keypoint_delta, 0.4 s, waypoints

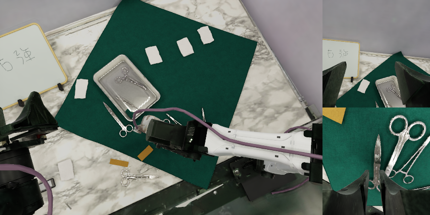R 51 732 43, -26 96 7, 35 3 94, 19. L -287 402 95, -33 -12 94, 93 -24 30, 88. Camera 774, 0 97 22, 100 0 0

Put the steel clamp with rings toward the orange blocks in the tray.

R501491503488498510493495518
